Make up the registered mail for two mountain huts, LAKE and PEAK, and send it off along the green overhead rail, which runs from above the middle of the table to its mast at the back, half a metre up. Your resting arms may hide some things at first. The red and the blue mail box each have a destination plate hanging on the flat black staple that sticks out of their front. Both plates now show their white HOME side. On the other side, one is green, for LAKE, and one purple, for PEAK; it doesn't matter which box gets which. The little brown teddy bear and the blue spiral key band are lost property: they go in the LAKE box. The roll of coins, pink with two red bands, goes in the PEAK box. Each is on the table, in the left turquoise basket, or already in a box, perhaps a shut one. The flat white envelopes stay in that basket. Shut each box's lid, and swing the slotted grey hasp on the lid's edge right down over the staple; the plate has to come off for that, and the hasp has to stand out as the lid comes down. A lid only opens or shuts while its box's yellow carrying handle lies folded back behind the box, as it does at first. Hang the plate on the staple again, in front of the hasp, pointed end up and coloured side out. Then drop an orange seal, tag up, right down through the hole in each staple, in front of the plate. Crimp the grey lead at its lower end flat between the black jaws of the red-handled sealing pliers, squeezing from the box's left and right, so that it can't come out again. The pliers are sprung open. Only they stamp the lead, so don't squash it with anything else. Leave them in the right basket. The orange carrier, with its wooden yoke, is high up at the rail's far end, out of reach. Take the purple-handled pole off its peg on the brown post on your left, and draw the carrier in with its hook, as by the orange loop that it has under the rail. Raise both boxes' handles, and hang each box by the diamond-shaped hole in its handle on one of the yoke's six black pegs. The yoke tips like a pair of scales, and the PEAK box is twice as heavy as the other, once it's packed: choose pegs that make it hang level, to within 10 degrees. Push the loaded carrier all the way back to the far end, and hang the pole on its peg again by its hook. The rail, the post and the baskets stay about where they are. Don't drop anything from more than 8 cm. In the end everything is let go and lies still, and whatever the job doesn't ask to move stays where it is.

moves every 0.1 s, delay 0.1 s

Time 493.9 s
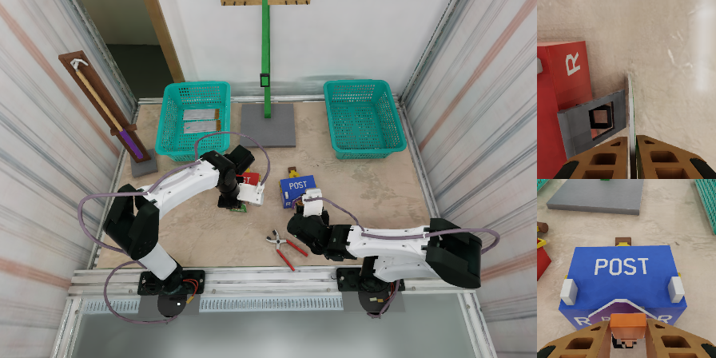C561 R526714350489545588599497514019 L472719349509599504489505401003

L502494491495501499500
L501497493496501500500
L499500494
L500501497
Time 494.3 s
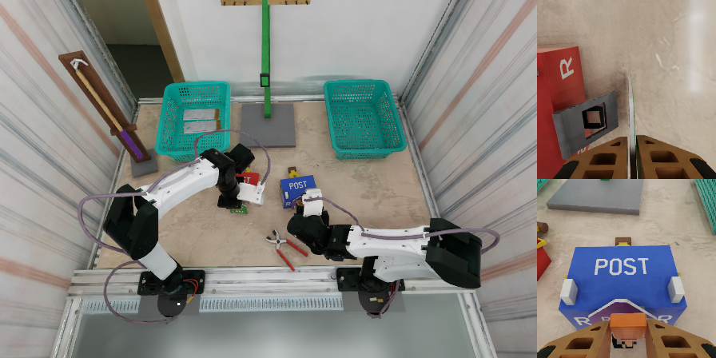C561 R526714350489545588599497514019 L472718347510600500489501401003

hold
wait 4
R498502501 L500496496508499499500
R497504503499499501500 L500492490515499498500
R496507504 L500488485522499497500
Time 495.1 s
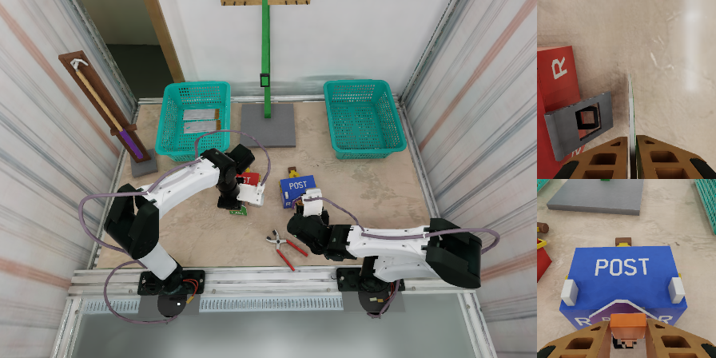C561 R526714350489546588599497514019 L472718345509600501488502401003

R494507505 L499484487526498497500
R494506504 L500487498522496497500
R496504503 L500490504521494497500
R498502502 L499494505519494497500
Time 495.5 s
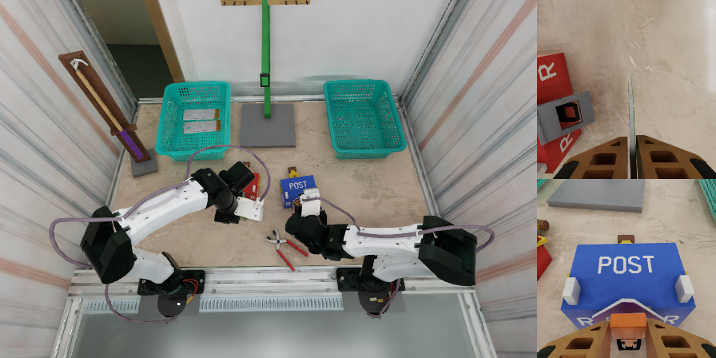C561 R524715351489546588599498514019 L472714338512598518485520403003

R499502502 L498493502519494497500
R499503501 L499491504518495496500
R499503501 L500489507521494495500
R499503501 L500489507525495495500
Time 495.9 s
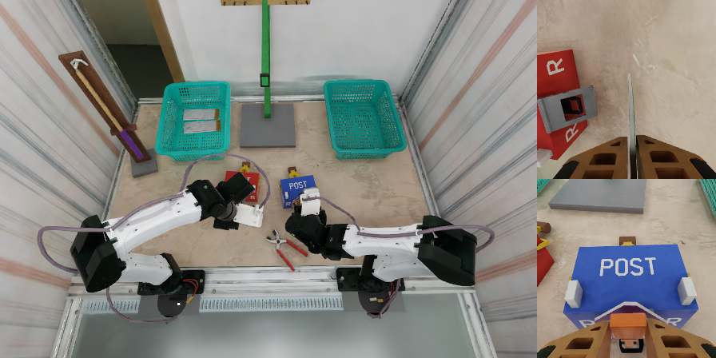C561 R524715351488545588599499514019 L472713336512595528485530406003

R501504500 L500491508522495495500
R501504500 L501489512524494494500
R502504499 L501487516526493493500
R503504499 L501489514522494494500
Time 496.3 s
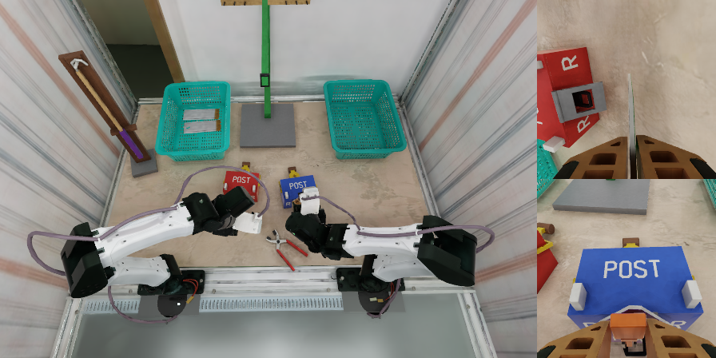C561 R523715351487546588599500515019 L472712335513589543484545412003

R503503499 L501489514517494494500
R502502499 L502489515513494494500
L502491512510494494500
L502493509509495494500
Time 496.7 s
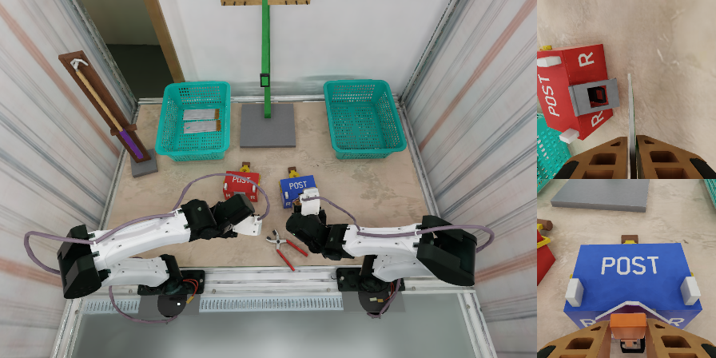C561 R524716351487546588599499515019 L472711336513585551485553416003

L502494508508496494500
L502494507507497495500
L502494506505497496500
L503496504503498497500
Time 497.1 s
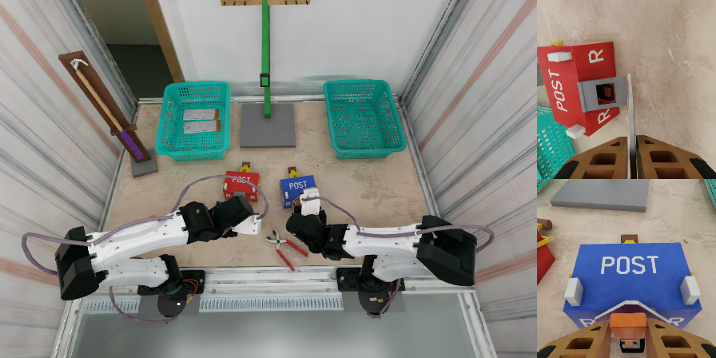C561 R524716351487546588599499515019 L472710338515581556490558419003

L501498502
hold
hold
hold
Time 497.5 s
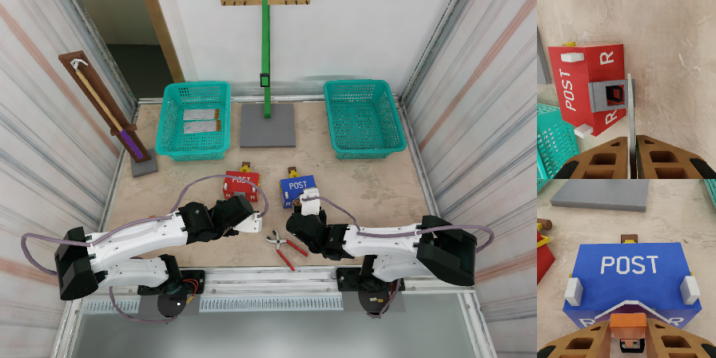C561 R524716351487546588599499515019 L472709338515580558491559420003

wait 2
R502500501 L500507504
R503501502 L501512508
R502500502 L502515511
R501499502 L503515513500500500500
R499497502 L505512510
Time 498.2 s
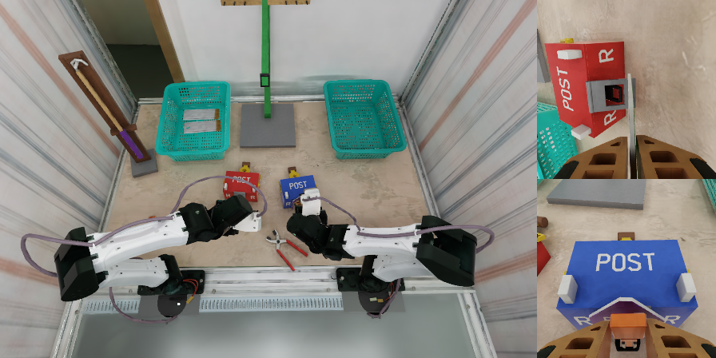C561 R525717351488547588599498515019 L472712341514580559493560420003

R498497502 L506511508
R498497502 L505510508
R498497501 L504511508498502501500
R498497501 L504510505497503501500
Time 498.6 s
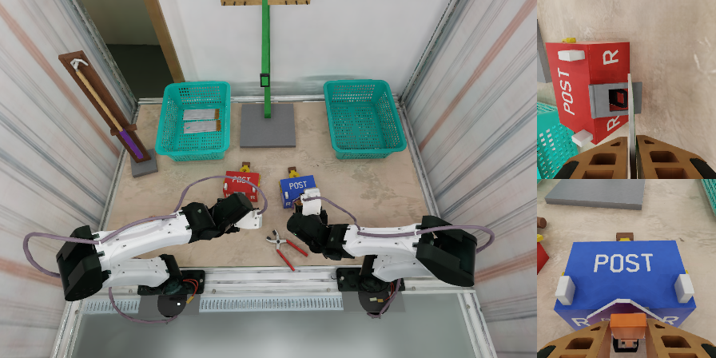C561 R525717351489546588599497514019 L472714343515579560494561421003

R498498500 L504510505497503501500
R498498500 L504510506497503501500
R498498500 L504511508498502501500
L504509506498502501500
